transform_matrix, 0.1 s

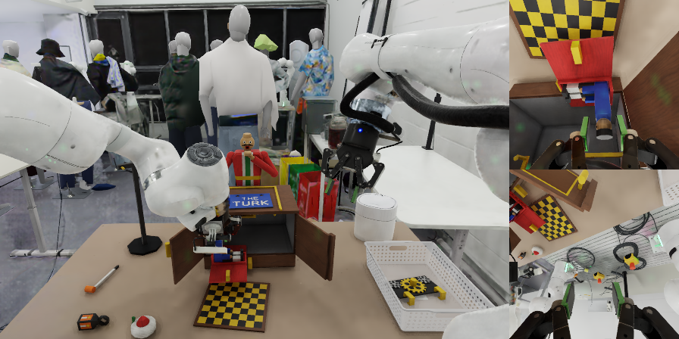R 369 -215 324, -35 35 -87, -52 -84 -13, 55. L 488 88 147, 51 2 -86, -4 100 1, 37. Camera -309 -22 623, 94 0 -33, 0 -100 -1
right matrix: 0.778 -0.523 -0.348 0.369 -0.409 -0.842 0.351 -0.215 -0.477 -0.131 -0.869 0.324; gripper: 0.055
left matrix: -0.859 -0.035 0.510 0.488 -0.028 0.999 0.023 0.088 -0.510 0.005 -0.860 0.147; gripper: 0.037

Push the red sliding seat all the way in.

right matrix: 0.776 -0.525 -0.349 0.369 -0.411 -0.841 0.351 -0.215 -0.478 -0.129 -0.869 0.324
left matrix: -0.863 -0.034 0.504 0.473 -0.025 0.999 0.025 0.088 -0.505 0.009 -0.863 0.169; gripper: 0.036
